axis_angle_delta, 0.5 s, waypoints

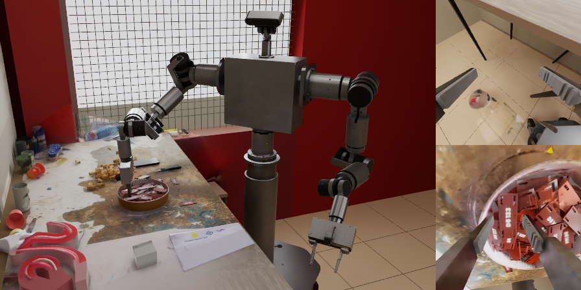R 459 -427 74, -6 0 -100, -82 -58 5, 37. L 503 427 21, 75 -1 -66, -1 -100 0, 78. Base. Camera 1694 662 874, -83 -44 -34, -47 88 0

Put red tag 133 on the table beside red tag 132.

right position: 0.1 0.3 -1.0; rotation: 0.31 0.95 0.06 4.2; gripper: 3.6
left position: 0.0 0.1 0.0; rotation: 0.61 -0.79 0.00 0.1
base: 0.0 0.0 0.1
